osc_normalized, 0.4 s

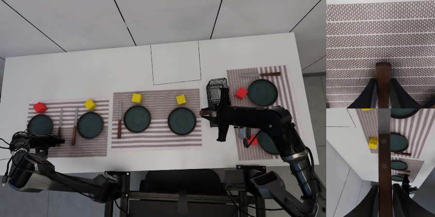R 254 -95 315, 24 65 -73, -97 12 -21, 15. L 206 622 18, 7 -3 -100, 7 100 -3, 15. Camera 146 -9 979, 20 8 -98, -5 -99 -9

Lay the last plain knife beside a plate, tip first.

[0.018, 0.098, 0.024, -0.042, -0.082, 0.148, 0.81, 0.001, 0.003, -0.002, 0.000, 0.004, -0.001, 0.40]
